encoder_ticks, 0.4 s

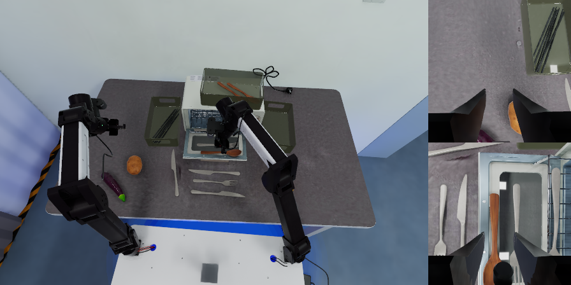R joints 32 136 135 -78 -16 -57, 404 -1 126, 0 35 -94, 100 0 0, 36. L joints 20 98 96 -61 10 19, 398 418 205, 47 -1 -88, 0 -100 0, 34. Camera -90 8 939, 52 0 -85, 4 -100 2
2409,3594,3587,1159,1861,1396,36,2279,3167,3143,1357,2158,2259,34

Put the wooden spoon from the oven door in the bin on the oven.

2415,3604,3573,1163,1864,1386,37,2279,3167,3143,1357,2158,2259,35
